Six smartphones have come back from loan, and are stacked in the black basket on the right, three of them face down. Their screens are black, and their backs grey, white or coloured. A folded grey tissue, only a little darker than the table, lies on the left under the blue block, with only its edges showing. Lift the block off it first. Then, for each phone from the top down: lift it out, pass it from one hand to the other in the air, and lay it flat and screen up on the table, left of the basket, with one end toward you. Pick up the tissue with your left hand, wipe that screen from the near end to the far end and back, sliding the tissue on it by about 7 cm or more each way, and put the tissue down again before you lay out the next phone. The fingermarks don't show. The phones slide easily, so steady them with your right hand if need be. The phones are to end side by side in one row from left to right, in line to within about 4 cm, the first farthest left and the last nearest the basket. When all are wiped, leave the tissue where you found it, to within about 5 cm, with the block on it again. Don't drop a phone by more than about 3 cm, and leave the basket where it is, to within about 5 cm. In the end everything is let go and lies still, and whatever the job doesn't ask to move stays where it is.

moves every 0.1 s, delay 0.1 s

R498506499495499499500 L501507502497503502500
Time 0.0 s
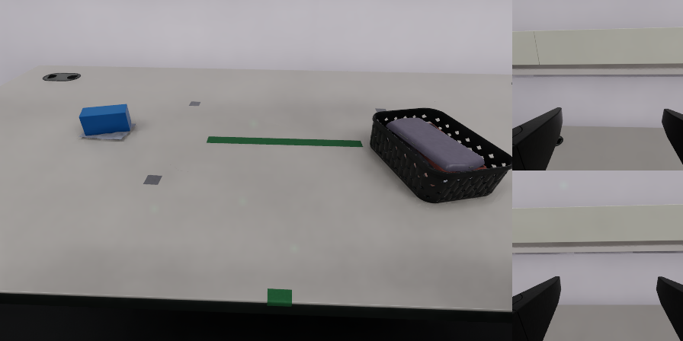C536 R581487376501499600600502499080 L417490377498502600600503502080

R497513498489499499500 L502514503494507505500
R495520498484499499500 L503521505490511507500
R494523497481499498500 L504524506488512508500
R493524497480498498500 L504525507488513509500
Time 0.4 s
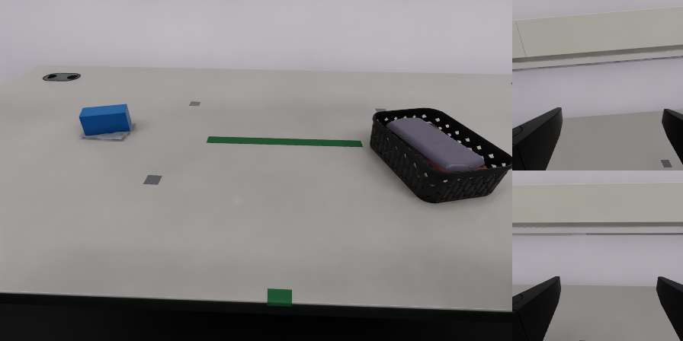C536 R580492375500515599600500500080 L418496379508512599599510491080

R494524496480498498500 L504526507488513509500
R493524496480498498500 L503525506488513509500
R493525496480498498500 L503526506487513509500
R494524497480498498500 L504526506488513509500
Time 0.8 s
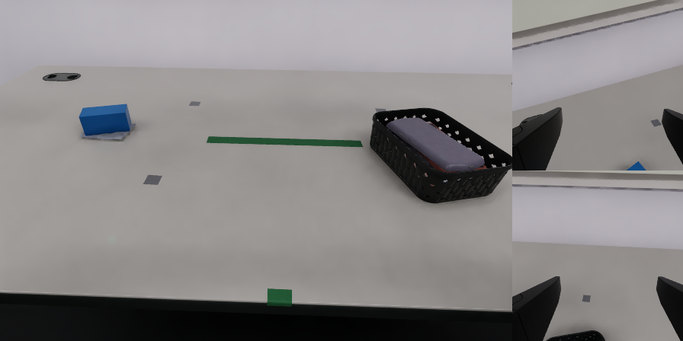C536 R577501373498542591600498503080 L419506381523531592594518471080

R494524497480498498500 L504526506488513509500
R493525496480498498500 L503526505488513509500
R493525495480498498500 L503525505488513509500
R494524495480498498500 L503526505488513509500
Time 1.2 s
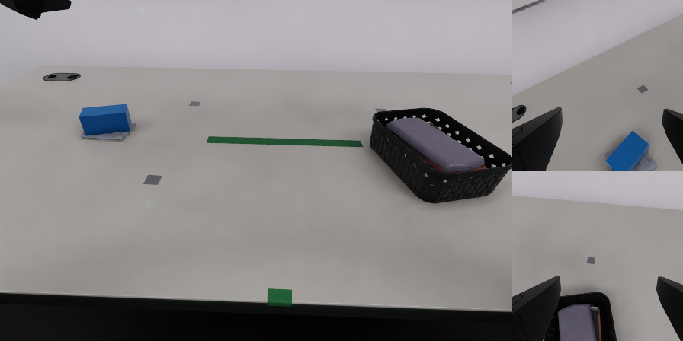C536 R574511371497565576600497507080 L420517383534549580584523451080

R494523496480499498500 L503526506488513509500
R494523496480499498500 L503527506487513509500
R494524495480498498500 L502526506487513509500
R494523495480498498500 L502525505488513509500
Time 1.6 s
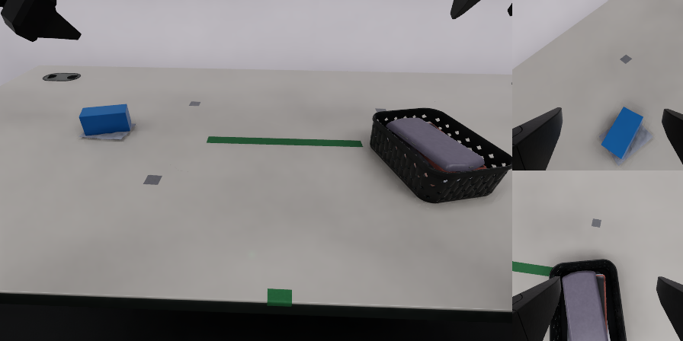C536 R572520369497583555599496510080 L422527386540566563570522432080

R493523495480498498500 L503525505488513509500
R493523495480498498500 L503526505488513509500
R494524495480498498500 L502526505488513509500
R494523495480498498500 L502525505488513509500
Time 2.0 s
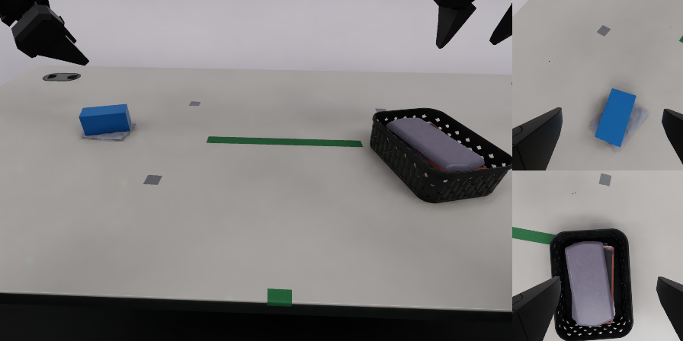C536 R569529367498595530599497514080 L423538387541580543554517417080

R493522495480498498500 L502525505488512509500
R496513497488499499500 L501515503493507506500
R497512498490500499500 L501513503494506505500
R497513498489499499500 L501514503493507505500
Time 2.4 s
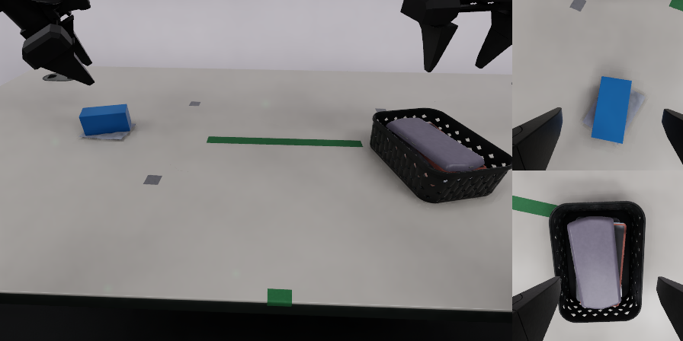C536 R567536366500600509599498517080 L423546389538589526540510409080

R496513497489499499500 L501515503492508505500
R497508498492499500500 L501510501495505504500
R498507499494500499500 L500508502497504503500
R498507498494500499500 L500507501496503503500
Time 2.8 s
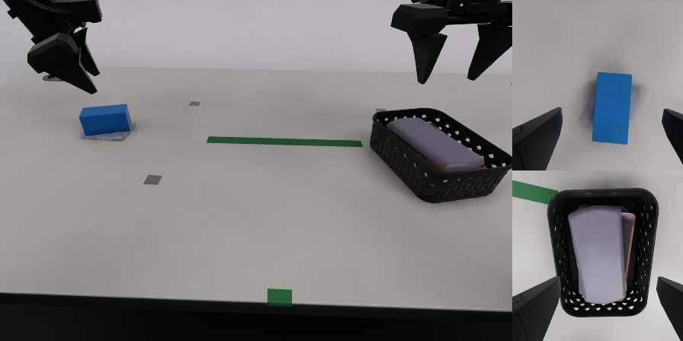C536 R566540365501600496598500518080 L424551390534593516532504405080

R499507498494500499500 L500507501496503503500
R499506498495500500500 L500506502497503502500
R499506499495500500500 L501506501497503502500
R499506499495499500500 L501505501498503502500
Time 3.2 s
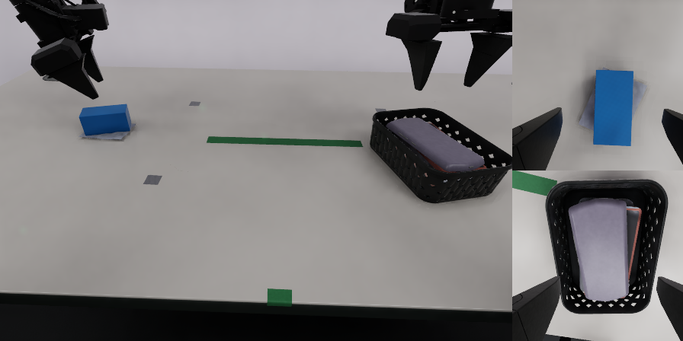C536 R565542364502599489598500518080 L424553390532594510527501404080

R499505499496499500500 L500505501498503502500
R499503499 L500503501
hold
hold
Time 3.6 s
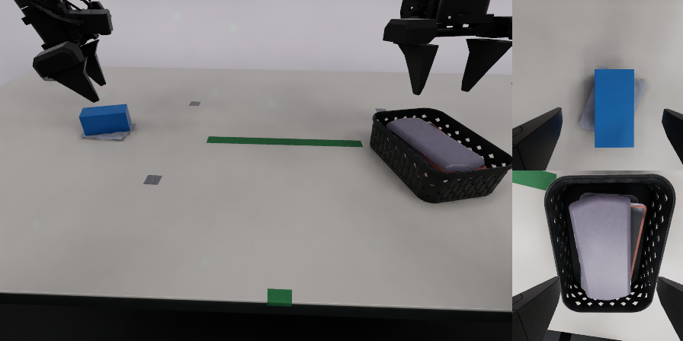C536 R565543364502599484598501519080 L424555391530595506524499403080

hold
R500504500 L502506498500499500478
R500508500500498500500 L502512495500498500478
R499517501500496499500 L502521496500499500486
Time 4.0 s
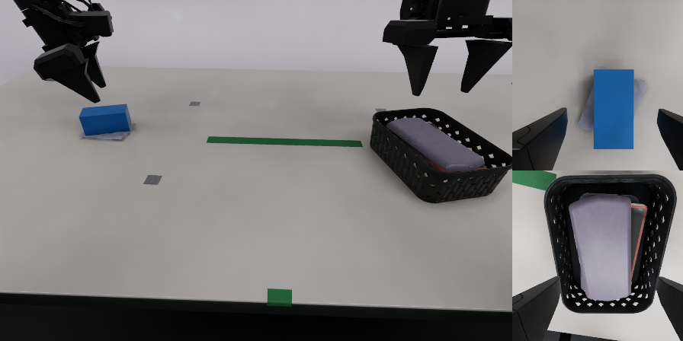C536 R565544364502599484598501519080 L425556390530595507525499403066

R498523501500495499500 L501526499
R498523501500495500500 L499524500
R499520501501495500500 L500520499
R500514500501496500500 L500513500
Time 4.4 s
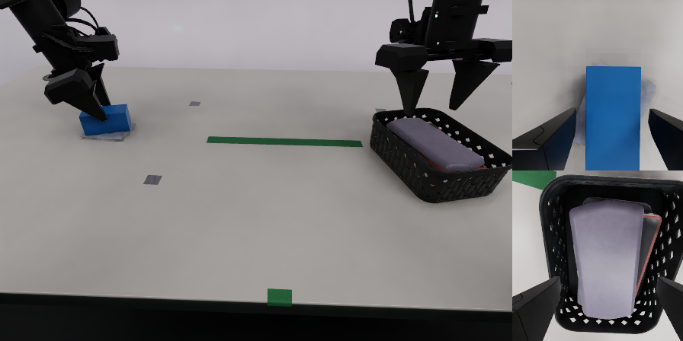C536 R564552364503599485597501526080 L425565389530595507525499403059

R500510500 L500510499
R500504500 L500504500
hold
L500500500500500500470
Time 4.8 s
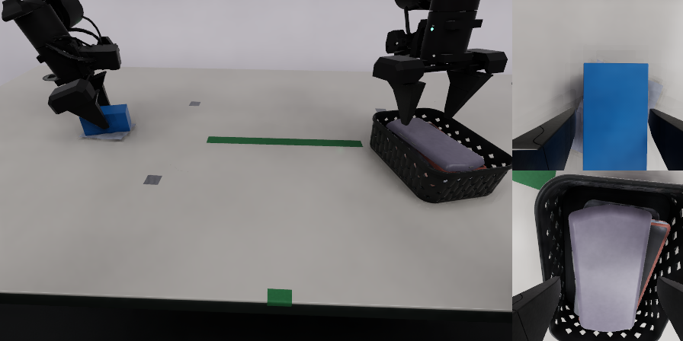C536 R564555364503599486596501528080 L425569389530595507525499403059

L500500500499500500470
L500500500500500500481
L500500500500500500490
L500493499500500500490
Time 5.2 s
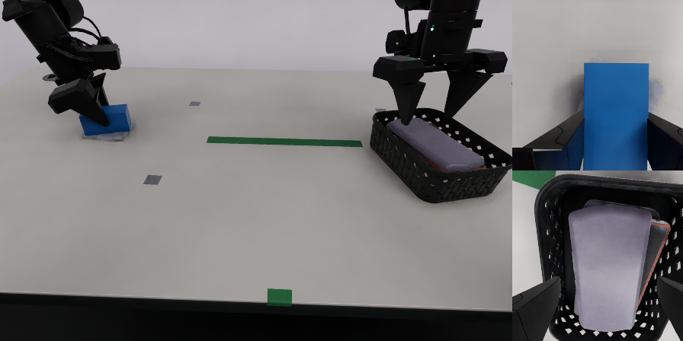C536 R564555364503599486596501528080 L425569389530595507525499403040

L500486500500500500490
L494482500500493500490
L488482501500485500490
L484488501500481500490
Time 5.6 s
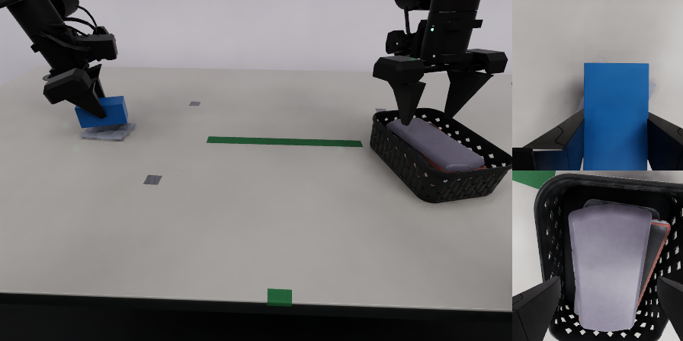C536 R564555364504599486596501528080 L424564389530595508531499405040

L484494500500480500490
L483497500500480500490
L483497500500480500490
L483498500500480500490
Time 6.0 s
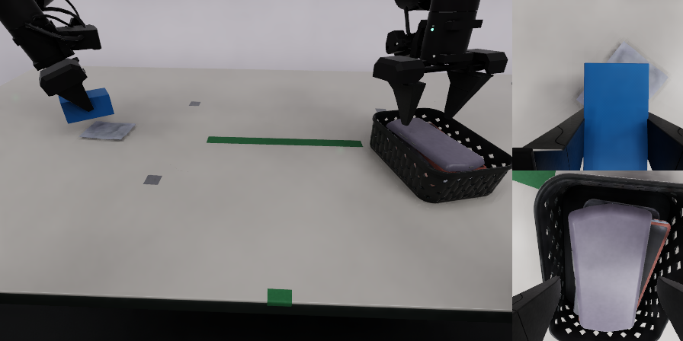C536 R564555364504599486596501528080 L417561389526595516556499417040

L483500500500480500490
L483500501500480500490
L483500501500480500490
L483500500500480500490
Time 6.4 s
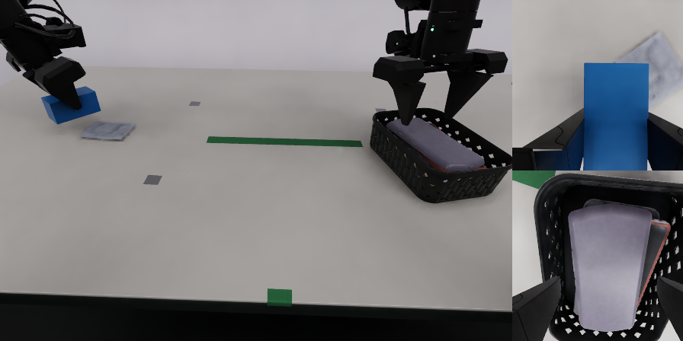C536 R564555364504599486596501528080 L410561389520595522576499435040

L483502500500480500490
L483502500500480500490
L483501500501480500490
L483502500500480500490
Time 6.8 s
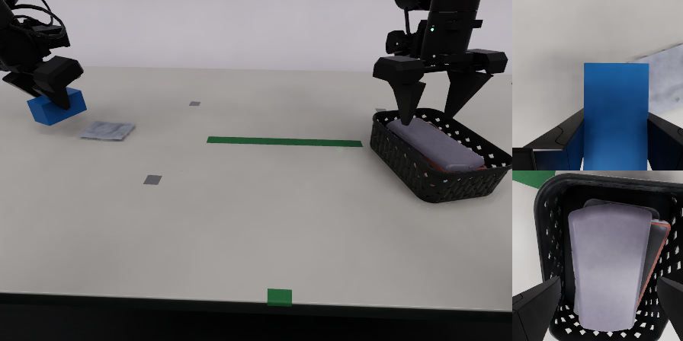C536 R564555364504599486596501528080 L403562389512596527591500459040

L483503500500480500490
L484504500500482500490
L486505500500485500490
L489503500500487499490
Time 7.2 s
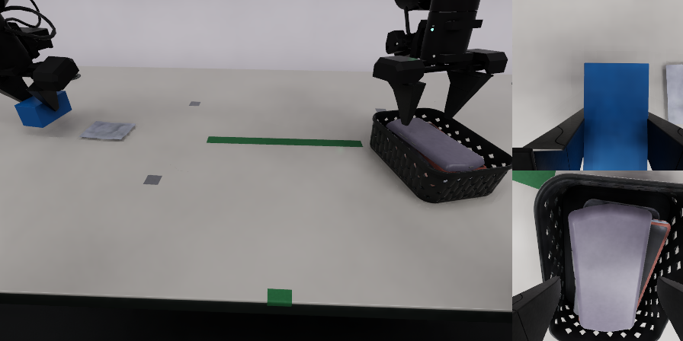C536 R564555364504599486596501528080 L397563389504595529599500484040

L494503499500493499490
L496503500500495500490
L496504500500496500490
L496504500500496500490
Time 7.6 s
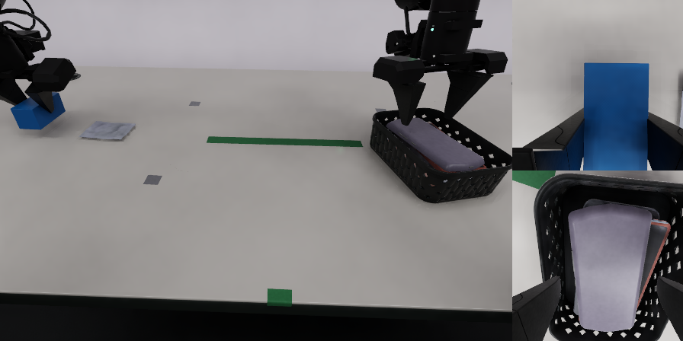C536 R564555364504599486596501528080 L394564389502595530600500494040

L496505500500496500490
L496505501500495500490
L497505500500495500490
L498502499
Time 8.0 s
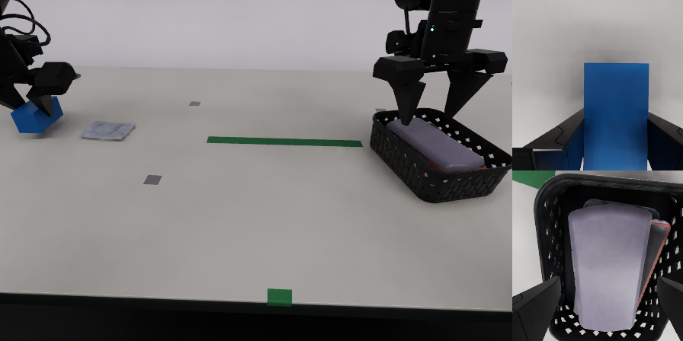C536 R564555364504599486596501528080 L393566389500595530600500500040

hold
hold
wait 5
R501506501 L500505500
R500511501 L499510500
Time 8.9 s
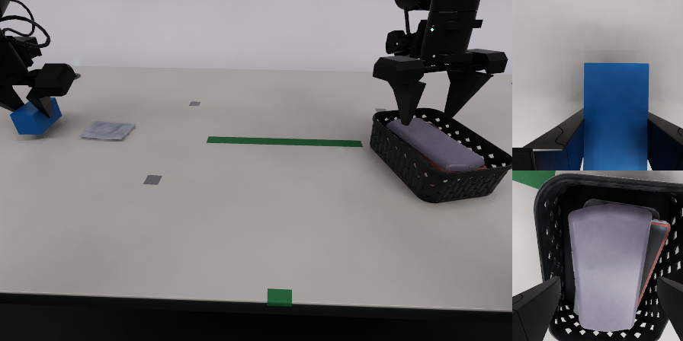C536 R564556364504599486596501528080 L393567389499595530600500502040

R501514500 L500511499499501500490
R501513500499499500500 L500508499
R500510500 L500504500500501500523
R500506500 L500501501500500500522
